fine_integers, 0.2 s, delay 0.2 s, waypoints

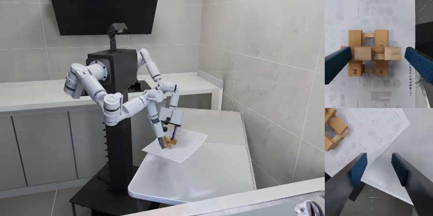R 409 -219 87, 21 14 -97, 55 -84 0, 41. L 381 -55 59, -9 -39 -92, -98 20 1, 89. Camera 846 -1413 778, -32 88 -34, 94 34 0
40874,-21854,8744,-29184,-8699,-3712,4082,38070,-5456,5882,17726,-21629,3590,8897

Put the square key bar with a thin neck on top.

40873,-21851,8725,-29258,-8620,-3689,3998,38137,-4672,8658,17596,-21638,3629,8864
